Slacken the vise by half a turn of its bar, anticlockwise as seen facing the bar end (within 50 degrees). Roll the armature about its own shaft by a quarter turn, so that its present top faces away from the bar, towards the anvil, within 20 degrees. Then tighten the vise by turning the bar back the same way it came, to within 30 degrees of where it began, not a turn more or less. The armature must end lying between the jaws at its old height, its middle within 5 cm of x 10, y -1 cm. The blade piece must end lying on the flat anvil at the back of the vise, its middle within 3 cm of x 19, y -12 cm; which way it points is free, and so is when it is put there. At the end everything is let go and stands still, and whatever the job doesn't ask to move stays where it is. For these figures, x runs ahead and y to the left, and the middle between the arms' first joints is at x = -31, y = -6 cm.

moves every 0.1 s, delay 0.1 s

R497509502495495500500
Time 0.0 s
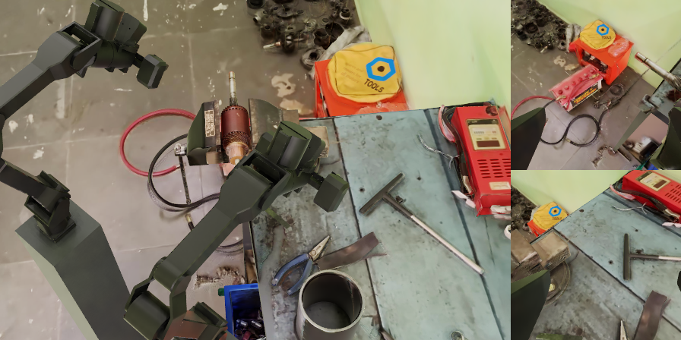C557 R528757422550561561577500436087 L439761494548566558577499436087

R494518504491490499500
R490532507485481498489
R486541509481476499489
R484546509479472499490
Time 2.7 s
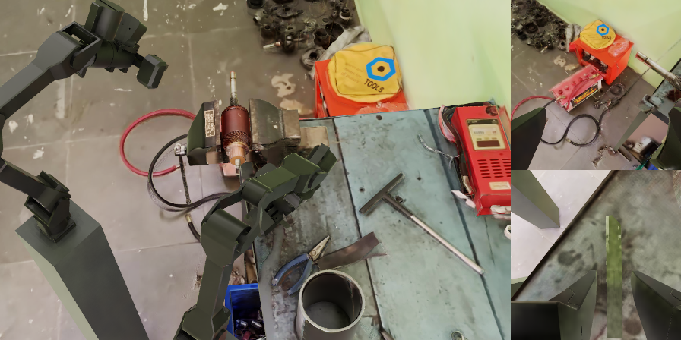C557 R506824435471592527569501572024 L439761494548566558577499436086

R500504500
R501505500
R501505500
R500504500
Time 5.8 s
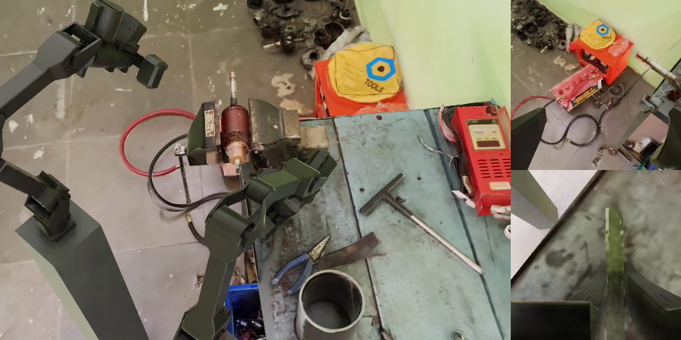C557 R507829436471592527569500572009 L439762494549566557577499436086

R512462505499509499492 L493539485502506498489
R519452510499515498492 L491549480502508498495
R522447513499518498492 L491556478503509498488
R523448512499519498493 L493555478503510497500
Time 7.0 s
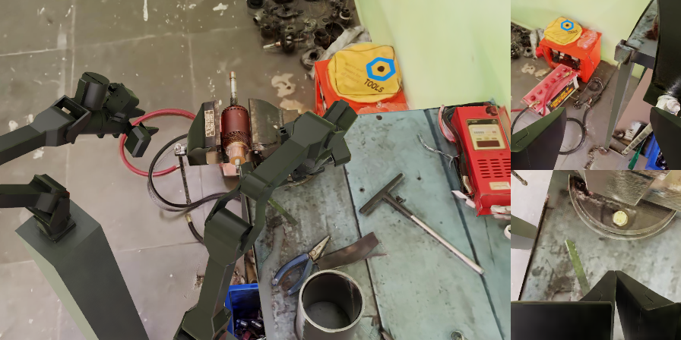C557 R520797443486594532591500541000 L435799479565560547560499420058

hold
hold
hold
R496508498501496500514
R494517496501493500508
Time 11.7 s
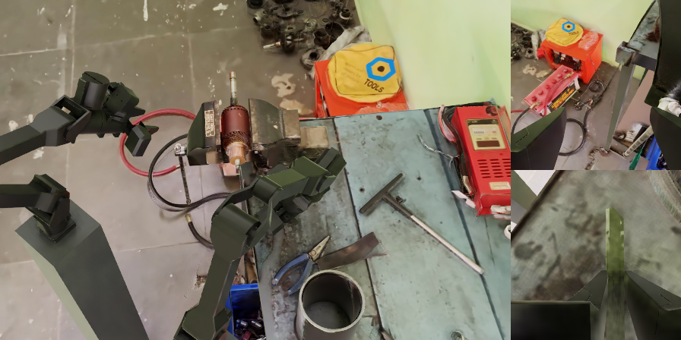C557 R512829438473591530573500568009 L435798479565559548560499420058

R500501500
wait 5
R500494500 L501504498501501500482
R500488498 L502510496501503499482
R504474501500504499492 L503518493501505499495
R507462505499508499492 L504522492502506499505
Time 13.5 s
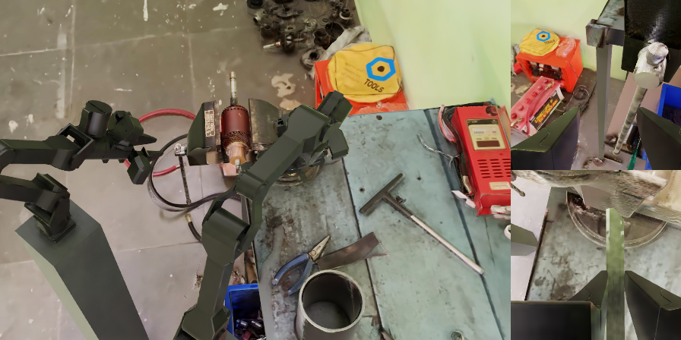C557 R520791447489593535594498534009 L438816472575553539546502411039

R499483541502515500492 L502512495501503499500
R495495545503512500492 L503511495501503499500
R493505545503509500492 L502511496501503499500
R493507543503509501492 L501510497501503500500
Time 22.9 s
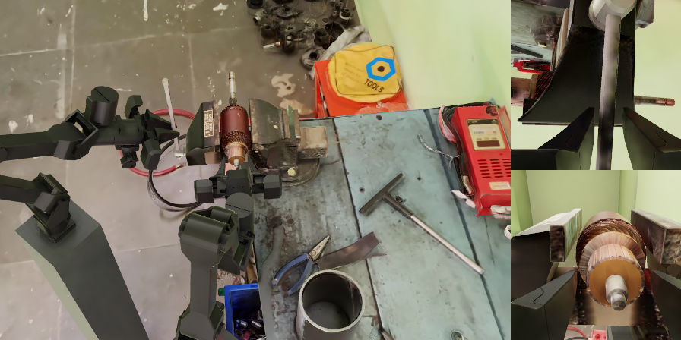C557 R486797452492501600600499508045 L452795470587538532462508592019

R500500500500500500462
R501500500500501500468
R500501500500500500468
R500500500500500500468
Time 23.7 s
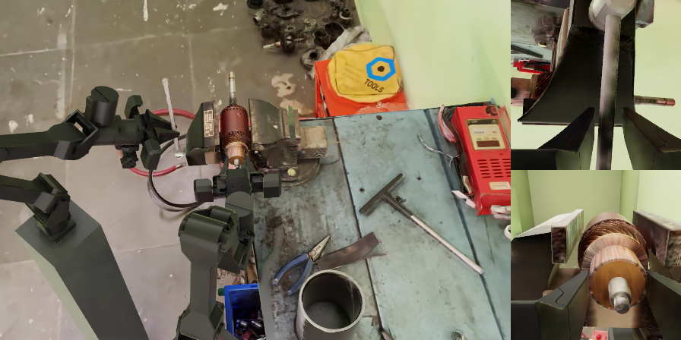C557 R486797453491501600600499509033 L452795470587538532462508592019

hold
R501500500499500511490
R501501500498500523490
R501500500498500540490
R500500500497500551490
R500500500496500556490
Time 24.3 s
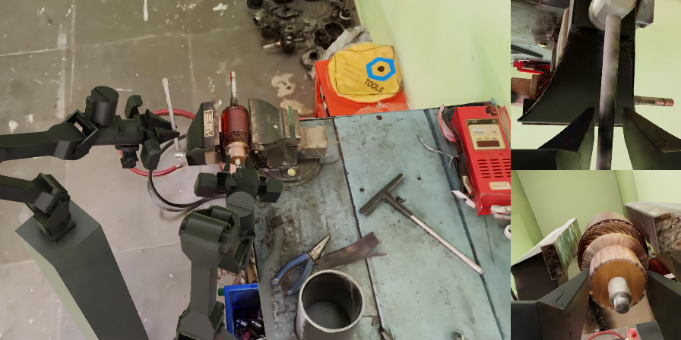C557 R487797453492500600593537508033 L452795470587538532462508592019

R500500500496500556490
R500501500496500556490
R500501500496500556490
R500501500497500545490
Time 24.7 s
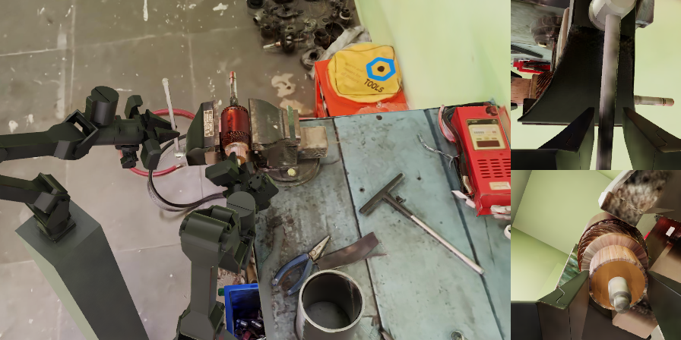C557 R487797453492501600539592503033 L452795470587538532462508592019

R500501499498500534490
R499502500499500517490
R499502500499500506490
hold
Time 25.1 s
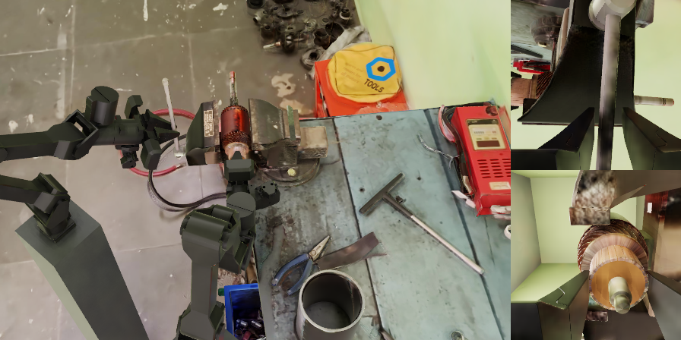C557 R487797453492500600500600500033 L452795470587538532462508592019

hold
hold
hold
R500501500500499499527
R500501500500499499527
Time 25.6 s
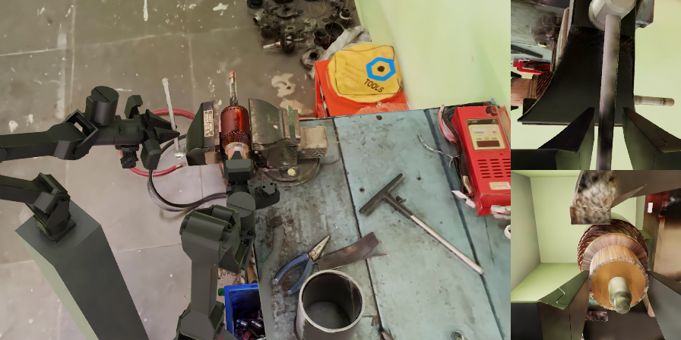C557 R487797453492500600500600500033 L452795470587538532462508592019

R499501499499500500525
hold
hold
hold
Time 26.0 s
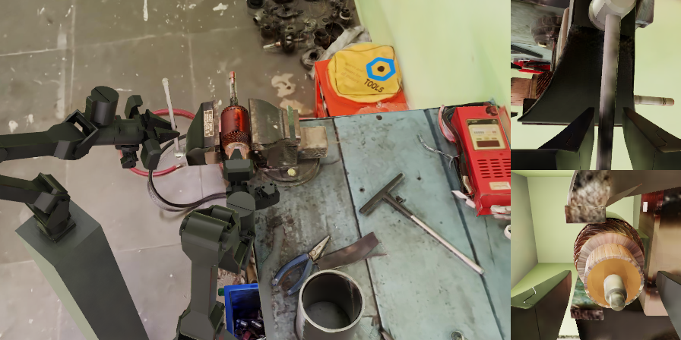C557 R487798453492501600500600499058 L452795470587538532462508592019

hold
hold
R501500494 L500499497504503501500
R502500487500502500500 L500500493508505502500
R503500478500503500500 L501501486518511505500
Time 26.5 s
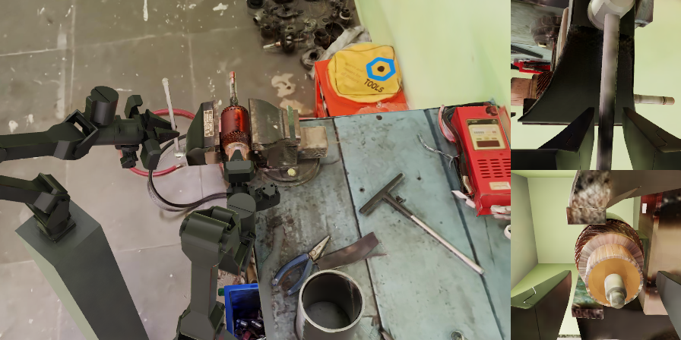C557 R487798450493502600500600498058 L452795470587537532464503593019

R504500473500505500500 L502504479524515507500
R509500472499506500500 L502506477529517508500
R511499474499506500500 L503509475530518508500
R510499482499505500500 L503511477530518508500
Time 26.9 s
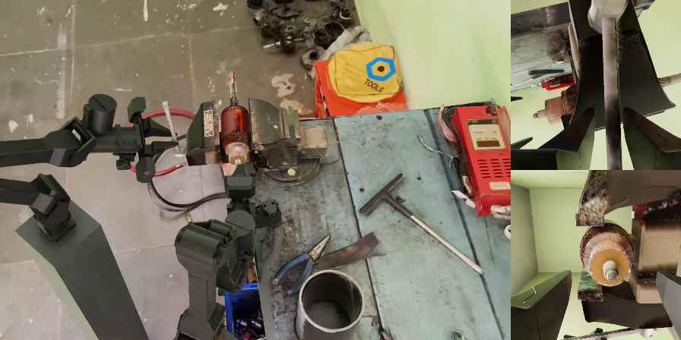C557 R491798440501502600500600498058 L452797462590536526487465593019

R506499489500504500500 L502514477531519509500
R503500495 L502516479530519508500
L502519481530518508500
L503522483530518508500
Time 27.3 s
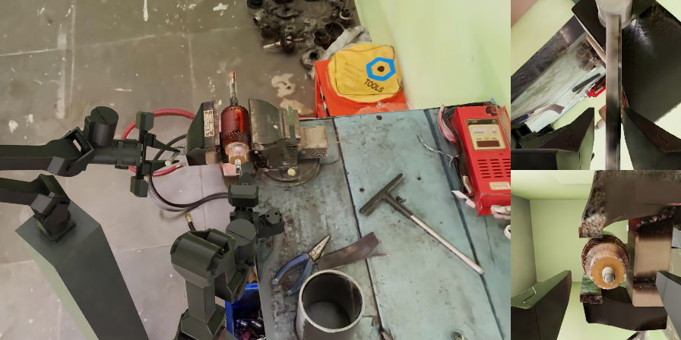C557 R492797437504502600500600498058 L453801455591537518512433573019

L504525485531518508500
L504527487530518509500
L503528490530518509500
L503528494528517509500
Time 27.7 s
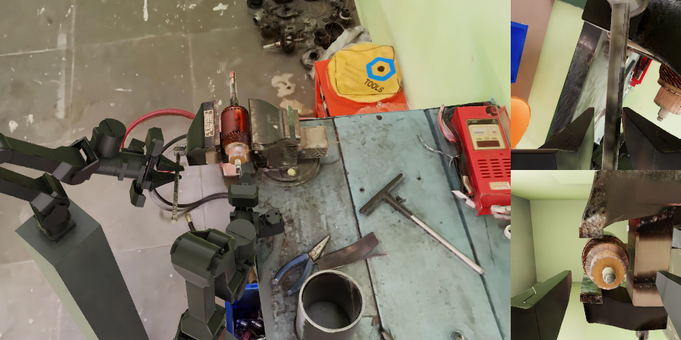C557 R492797437504502600500600498058 L455811449590542511536413534019

L503527496525515508500
L502525500522513507500
L502523502521512506500
L501523504522512506500
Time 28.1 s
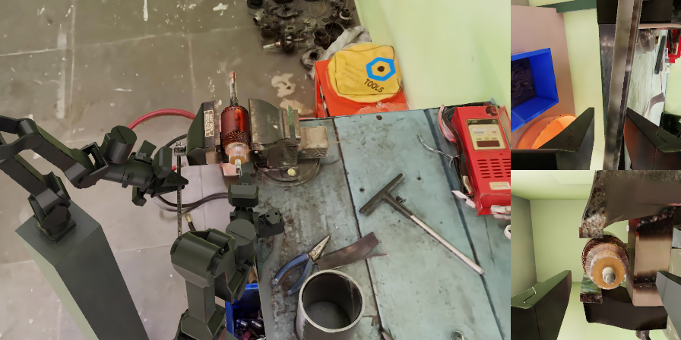C557 R492797437504502600500600498058 L456821449587549507549413495019

L501523506522512506500
L500522509524511505500
L499521511524511504500
L499519514526511504500
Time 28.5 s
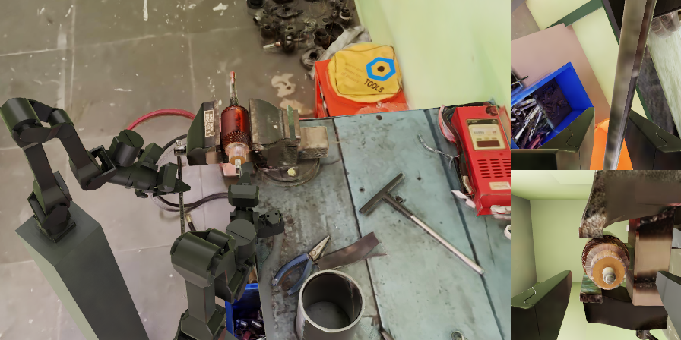C557 R492797437504502600500600498058 L456830451585553509551424460019

L499517516527511504500
L497516520530511505500
L496515523533511505500
L495511525534511505500
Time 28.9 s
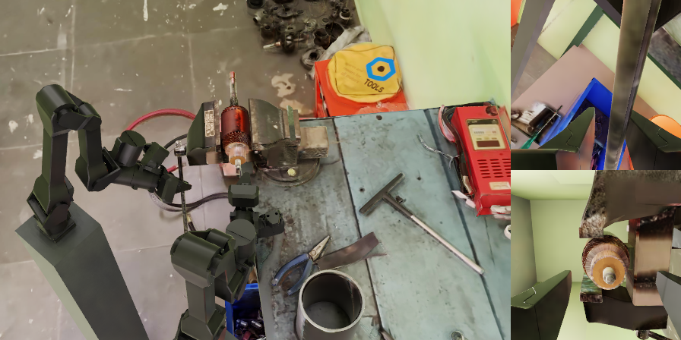C557 R492797437504502600500600498058 L455836459584553515545449427019

L496507526534510505500
L495504524531508506500
L496501521528508506500
L498501515518506505500
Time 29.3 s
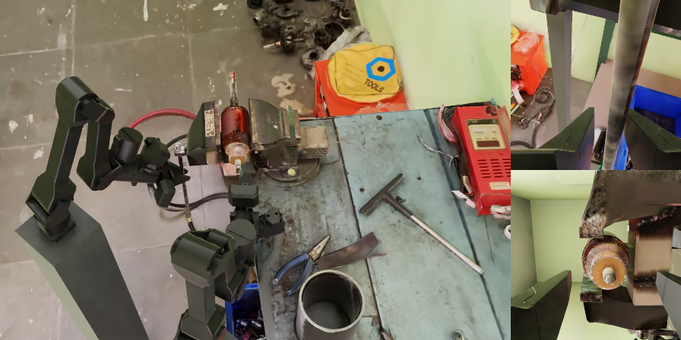C557 R492797437504502600500600498058 L454838468583550526535490407019

L499501510511504503500
L499500504504501501500
hold
hold
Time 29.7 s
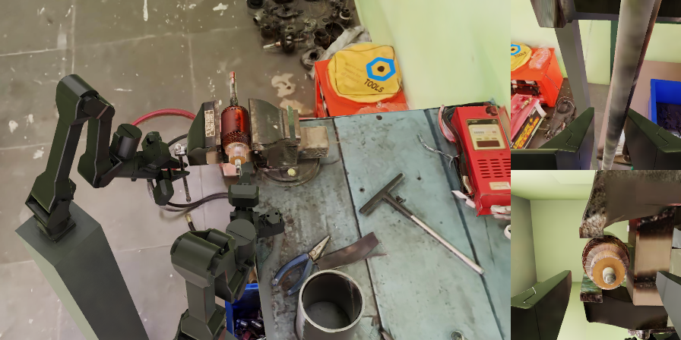C557 R492797437504502600500600498058 L453839472583549528530505405019

hold
L496498498500500501531
L494495498500500500531
L487488495500500500518
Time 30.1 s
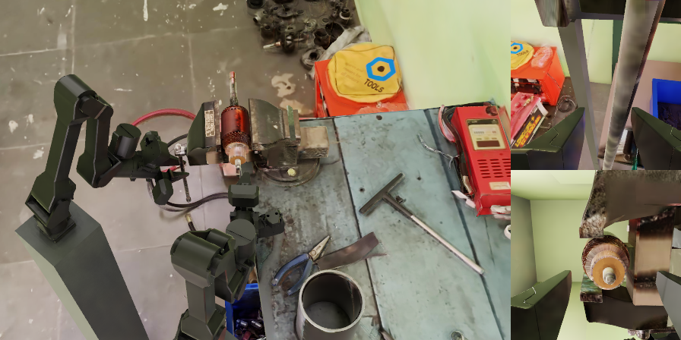C557 R492797437504502600500600498058 L452838472582549530531505405042

L481483492501500501500
L476480490501498502500
L474479490501497503500
L481484492499498503500
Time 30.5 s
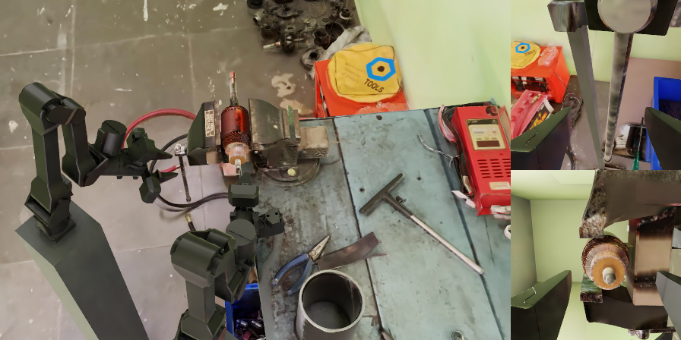C557 R492797437504502600500600498058 L444831469581550532533507406050

L488490495499499503500
L495495497
L499498498
hold
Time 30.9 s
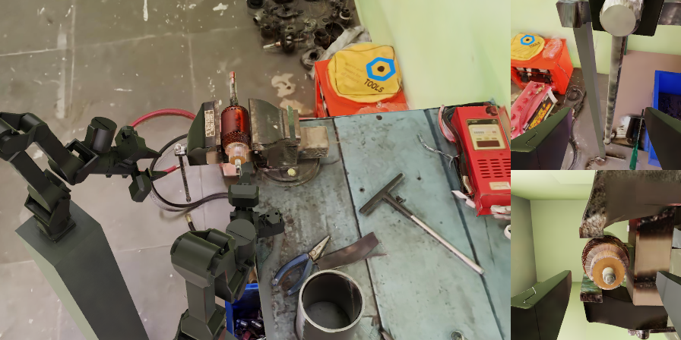C557 R492797437504502600500600498058 L440827468578553533535507407050

hold
hold
hold
hold
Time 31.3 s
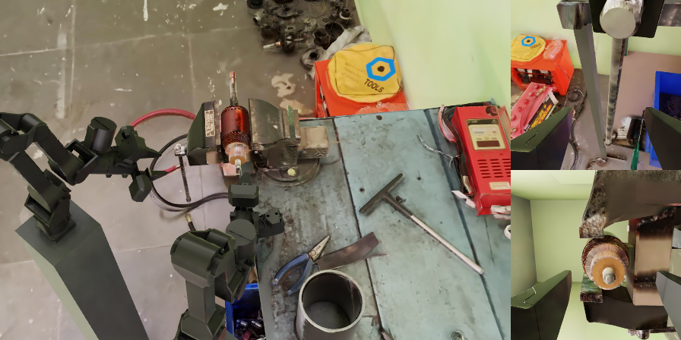C557 R492797437504502600500600498058 L440827468578553534535508407050

hold
hold
hold
hold
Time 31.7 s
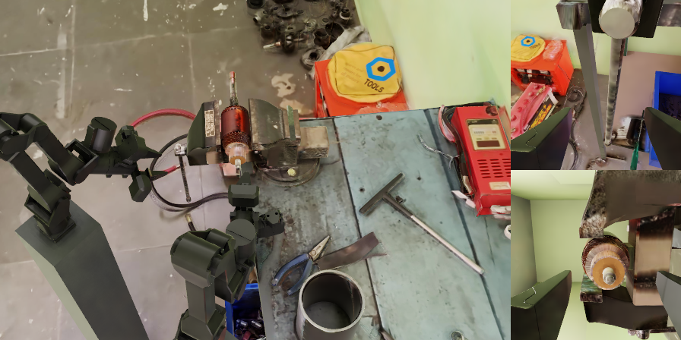C557 R493797437504502600500600498058 L440827468578553533535507407050

hold
hold
hold
hold
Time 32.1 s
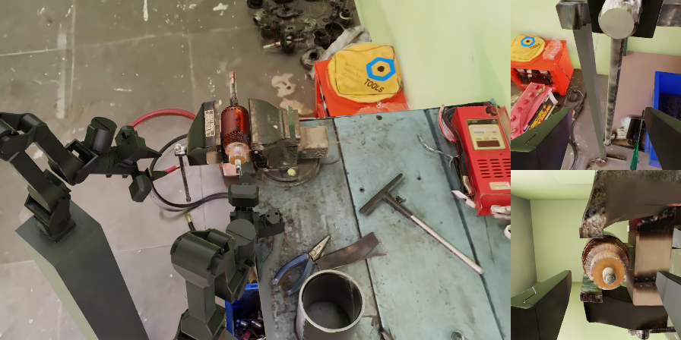C557 R493797437504502600500600498058 L440827468578553533535507407050

done
